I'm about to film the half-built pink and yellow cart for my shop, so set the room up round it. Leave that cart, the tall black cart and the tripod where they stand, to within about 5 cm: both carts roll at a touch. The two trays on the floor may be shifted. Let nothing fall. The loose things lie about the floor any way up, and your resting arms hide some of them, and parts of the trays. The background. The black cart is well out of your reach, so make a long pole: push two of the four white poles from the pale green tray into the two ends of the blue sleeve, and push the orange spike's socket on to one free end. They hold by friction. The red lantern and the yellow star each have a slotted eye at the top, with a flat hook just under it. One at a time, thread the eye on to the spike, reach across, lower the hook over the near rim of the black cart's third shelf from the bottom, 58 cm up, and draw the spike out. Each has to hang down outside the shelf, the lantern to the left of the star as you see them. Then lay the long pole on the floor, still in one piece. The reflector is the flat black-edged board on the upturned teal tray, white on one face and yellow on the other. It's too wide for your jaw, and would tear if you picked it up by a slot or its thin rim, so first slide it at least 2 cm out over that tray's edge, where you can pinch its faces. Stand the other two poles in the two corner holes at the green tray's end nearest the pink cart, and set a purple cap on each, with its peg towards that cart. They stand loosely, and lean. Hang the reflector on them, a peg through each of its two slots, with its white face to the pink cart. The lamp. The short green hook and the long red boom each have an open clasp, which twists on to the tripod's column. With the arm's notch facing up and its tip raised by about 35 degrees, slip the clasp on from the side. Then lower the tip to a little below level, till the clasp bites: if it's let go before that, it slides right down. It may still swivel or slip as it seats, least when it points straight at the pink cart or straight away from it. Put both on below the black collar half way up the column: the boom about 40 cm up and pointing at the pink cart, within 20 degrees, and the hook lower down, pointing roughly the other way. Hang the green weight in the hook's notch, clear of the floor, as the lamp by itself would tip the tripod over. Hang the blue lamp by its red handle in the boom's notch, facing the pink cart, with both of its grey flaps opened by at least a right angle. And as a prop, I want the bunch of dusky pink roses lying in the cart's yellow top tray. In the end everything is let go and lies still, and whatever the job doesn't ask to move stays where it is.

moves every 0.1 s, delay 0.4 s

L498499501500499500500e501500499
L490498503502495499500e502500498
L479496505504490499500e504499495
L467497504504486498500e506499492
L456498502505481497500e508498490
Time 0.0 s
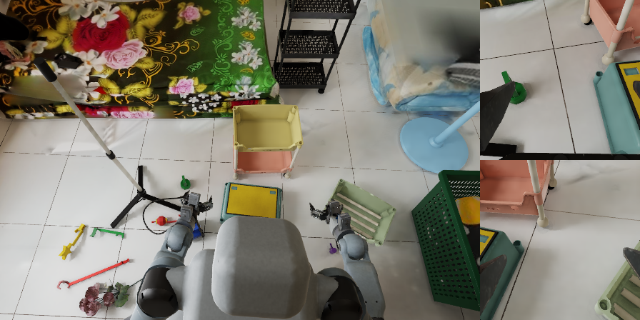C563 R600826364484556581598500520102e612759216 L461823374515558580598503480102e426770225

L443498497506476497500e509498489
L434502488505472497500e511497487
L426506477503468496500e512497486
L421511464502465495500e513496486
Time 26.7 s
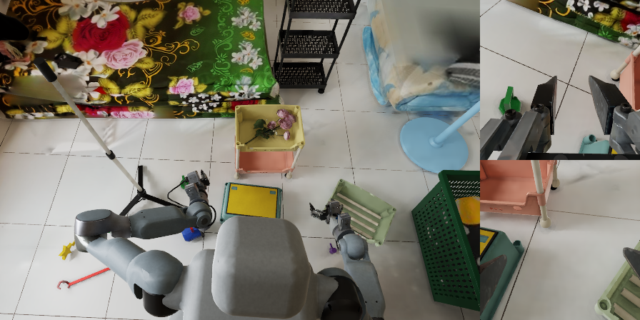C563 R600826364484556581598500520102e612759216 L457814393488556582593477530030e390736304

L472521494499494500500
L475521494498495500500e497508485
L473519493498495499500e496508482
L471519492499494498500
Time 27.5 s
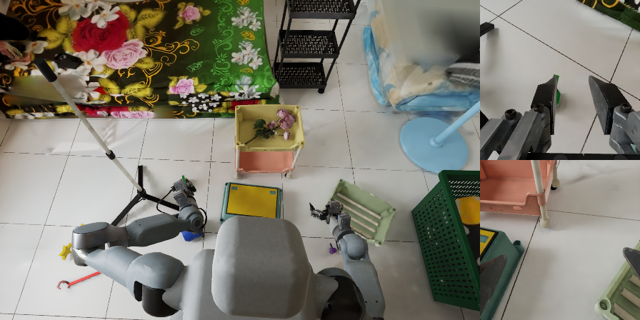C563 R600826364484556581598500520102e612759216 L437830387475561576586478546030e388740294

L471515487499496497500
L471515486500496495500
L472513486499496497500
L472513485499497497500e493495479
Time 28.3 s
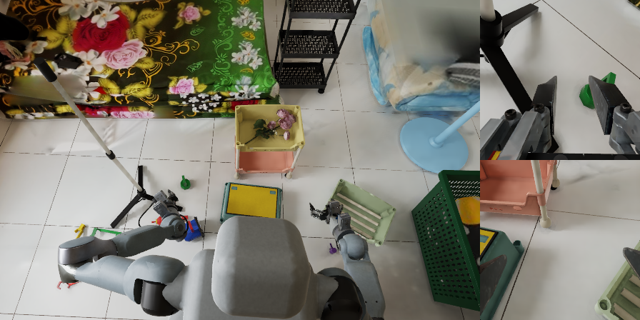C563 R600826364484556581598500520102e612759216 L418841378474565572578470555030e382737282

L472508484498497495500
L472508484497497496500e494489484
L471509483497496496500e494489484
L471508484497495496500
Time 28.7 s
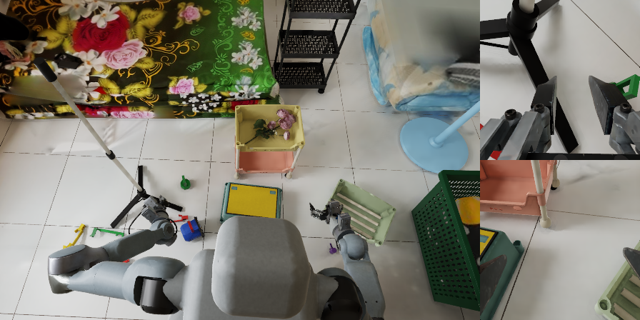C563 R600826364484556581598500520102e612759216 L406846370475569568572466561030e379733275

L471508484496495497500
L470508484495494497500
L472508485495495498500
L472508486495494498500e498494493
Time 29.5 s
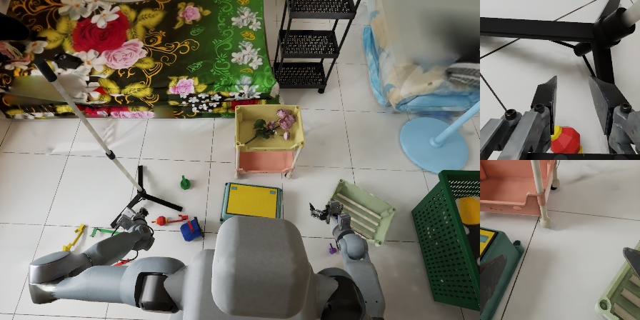C563 R600826364484556581598500520102e612759216 L386853357475579556559466574030e375723269

L470509489493492501500
L470509491494491502500
L469512490492490502500
L472511490493491501500
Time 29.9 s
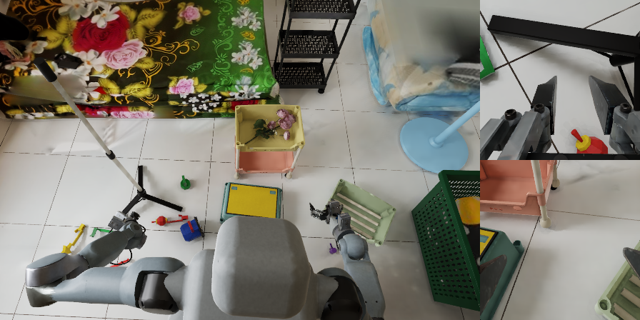C563 R600826364484556581598500520102e612759216 L375857350471585544549473583030e375722268

L470509493493490502500
L471511491492490503500
L474510493494491502500
L483505497496494501500
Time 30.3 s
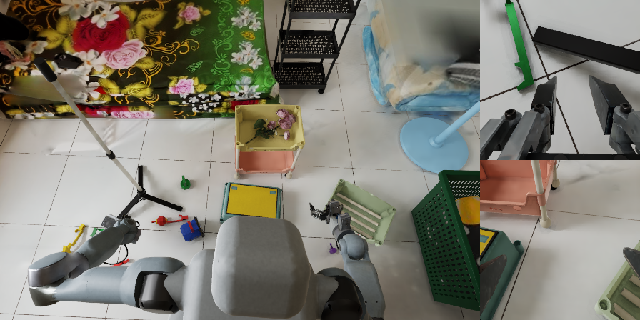C563 R600826364484556581598500520102e612759216 L364861345464588531538483591030e376725268

L485504497496495502500
L487505498497495502500
L487506496497496501500
L489505496497497501500
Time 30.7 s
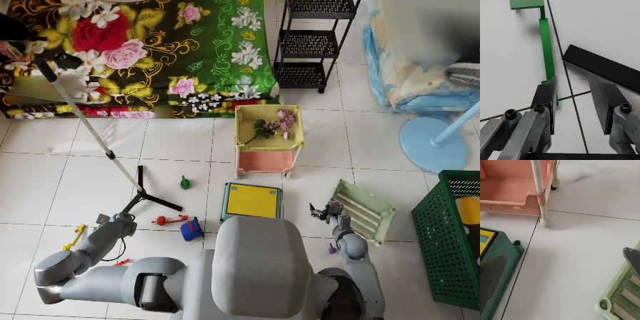C563 R600826364484556581598500520102e612759216 L354865341459590517527494596030e377730270

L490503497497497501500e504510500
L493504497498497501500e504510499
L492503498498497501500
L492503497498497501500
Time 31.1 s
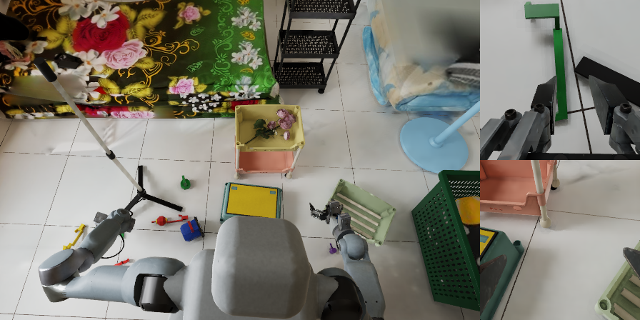C563 R600826364484556581598500520102e612759216 L350866340457590511521499598030e379733271

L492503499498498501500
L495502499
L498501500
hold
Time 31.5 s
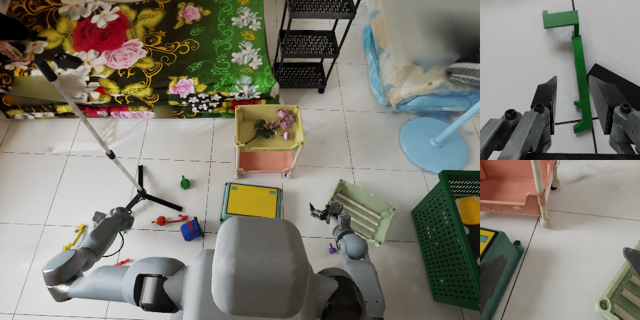C563 R600826364484556581598500520102e612759216 L348867339456589507518501598030e380735271

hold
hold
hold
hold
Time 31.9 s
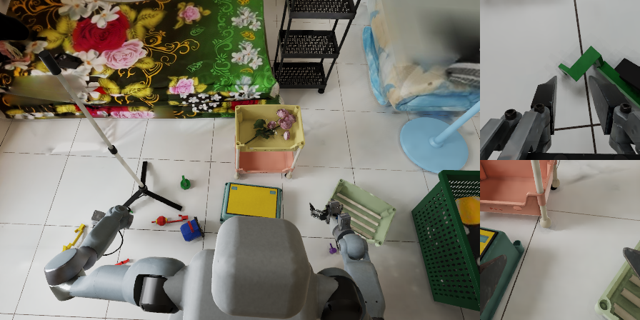C563 R600826364484556581598500520102e612759216 L347867339455589505517502599030e380736272

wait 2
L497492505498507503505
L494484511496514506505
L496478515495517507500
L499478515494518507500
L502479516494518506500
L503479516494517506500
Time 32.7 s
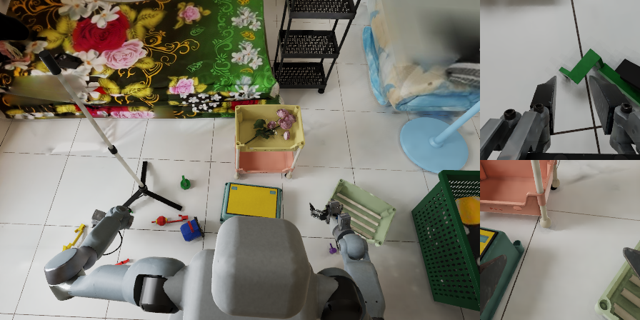C563 R600826364484556581598500520102e612759216 L345865340452587507526507596033e380735273

L504478517494517506500
L506478517494518505500
L508478517494518505500
L509478516494518505500
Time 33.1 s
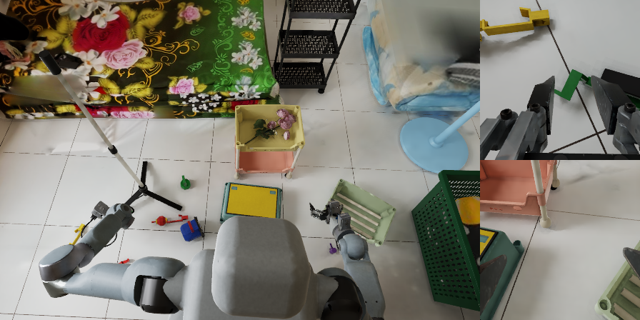C563 R600826364484556581598500520102e612759216 L343856346445583512548519586034e378730274

L513480515493518505500
L513480514493517505500
L516482512493517505500
L516483510493518505500
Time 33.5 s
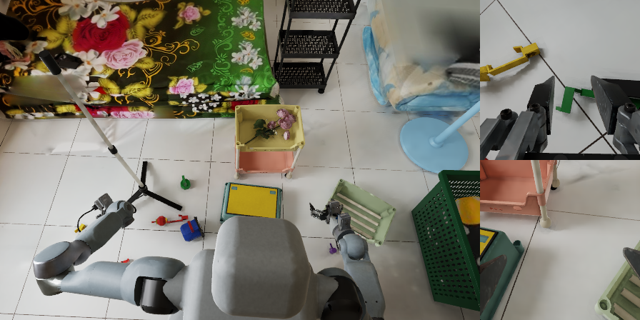C563 R600826364484556581598500520102e612759216 L345846353443579520568533566034e376724275

L518487507493518504500
L519489505493517504500
L513494502496510502500
L508499501499503500500
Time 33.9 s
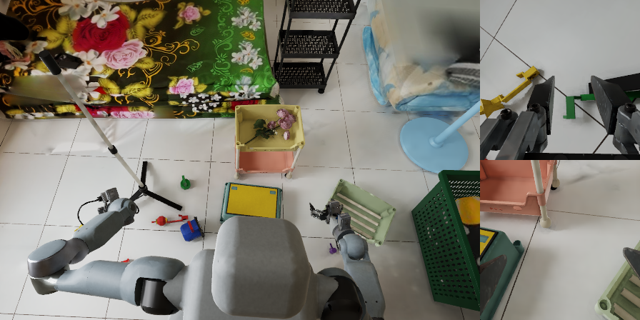C563 R600826364484556581598500520102e612759216 L349839358442577525577543546034e375720275

L502500500
hold
hold
hold
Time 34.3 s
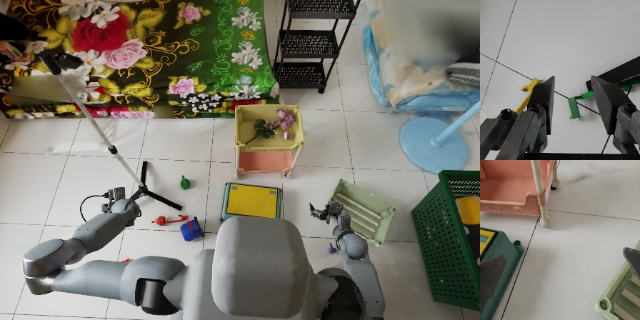C563 R600826364484556581598500520102e612759216 L353836359443577529581549532034e374717275

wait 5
L507497499496508502500
L514495498493515504500
L518497495492517504500
L518500492492517504500
L517503488492517504500
L516506485492517504500
L515509483492517504500
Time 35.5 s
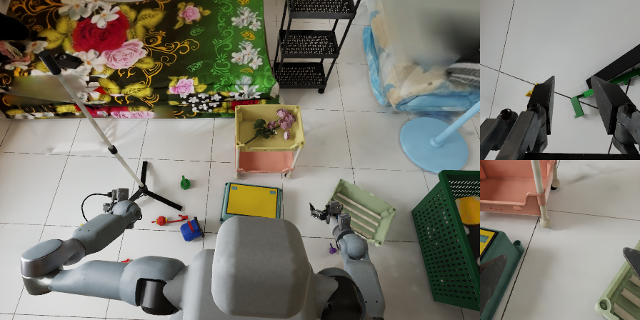C563 R600826364484556581598500520102e612759216 L357834359444576533583554514034e373714274

L514510481491517505500
L512511480491517505500
L511511481491517504500
L508512480491517504500
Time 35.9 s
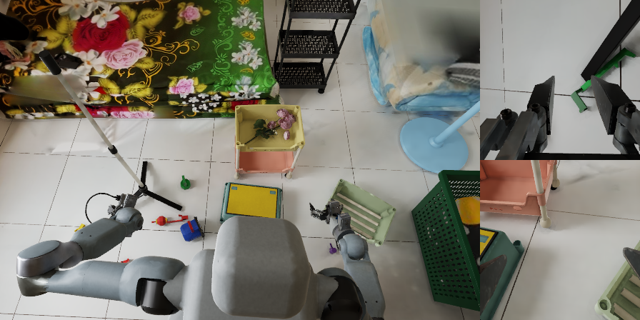C563 R600826364484556581598500520102e612759216 L364836355448577539578561484034e373711273

L507512481491517505500
L505513480491516505500
L504513482491516505500
L502512483490516505500
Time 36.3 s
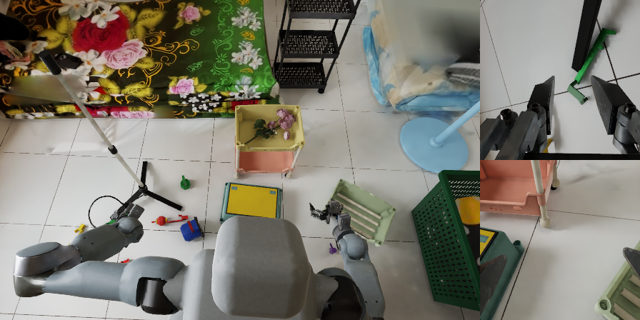C563 R600826364484556581598500520102e612759216 L368839350453578542568562461034e372709273

L500511484490516505500
L496510488491516505500
L495510489491516505500
L493508491491516505500
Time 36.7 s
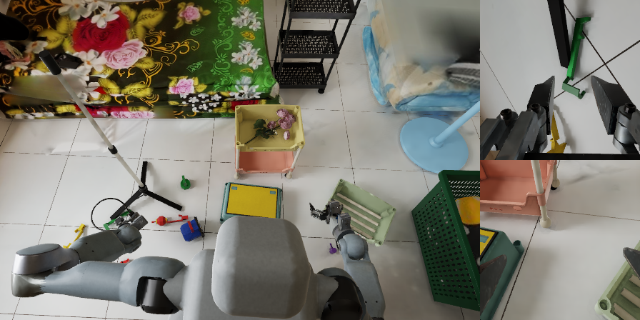C563 R600826364484556581598500520102e612759216 L371844344459580543549559436034e372707272

L492507493491516505500
L490506497491516505500
L490506498491515505500
L488505500491515505500
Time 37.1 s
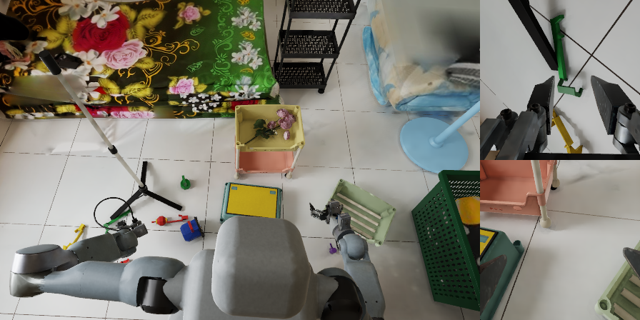C563 R600826364484556581598500520102e612759216 L371848341464583541527552419034e372706272

L488504501491516505500
L486503502492516505500
L486503503492516505500
L484503504492516506500
